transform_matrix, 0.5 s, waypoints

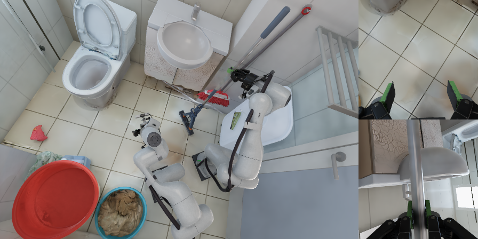R 420 -265 896, 87 24 -43, -23 97 8, 21. L 342 267 527, 47 -3 -88, 0 -100 3, 88. Camera 27 414 1599, 26 -34 -90, -37 -90 24
right matrix: -0.433 -0.226 0.873 0.420 -0.031 0.971 0.236 -0.265 -0.901 0.075 -0.427 0.896; gripper: 0.021
left matrix: 0.884 0.003 0.468 0.342 0.019 -0.999 -0.029 0.267 0.467 0.035 -0.883 0.527; gripper: 0.088

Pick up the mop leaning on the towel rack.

right matrix: -0.328 -0.540 0.775 0.388 -0.159 0.841 0.518 -0.167 -0.931 0.046 -0.362 0.934; gripper: 0.000
left matrix: 0.915 0.153 0.374 0.337 0.220 -0.965 -0.145 0.267 0.339 0.215 -0.916 0.546
